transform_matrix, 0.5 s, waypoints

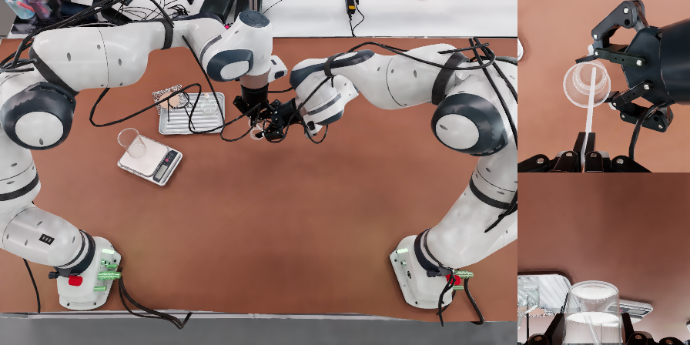R 418 -15 143, -1 76 -65, -100 -1 0, 55. L 377 0 242, -9 2 -100, -33 -95 1, 5. Camera -212 -13 1105, 43 0 -90, 0 -100 0
right matrix: 0.009 -1.000 -0.010 0.418 -0.648 -0.014 0.762 -0.015 -0.762 -0.001 -0.648 0.143; gripper: 0.055
left matrix: 0.941 -0.326 -0.089 0.377 -0.326 -0.945 0.016 0.000 -0.089 0.014 -0.996 0.242; gripper: 0.005

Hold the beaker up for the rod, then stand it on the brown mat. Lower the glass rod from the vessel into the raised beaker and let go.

right gripper: 0.015
left matrix: 0.944 -0.321 -0.078 0.380 -0.320 -0.947 0.024 0.003 -0.082 0.002 -0.997 0.231; gripper: 0.000
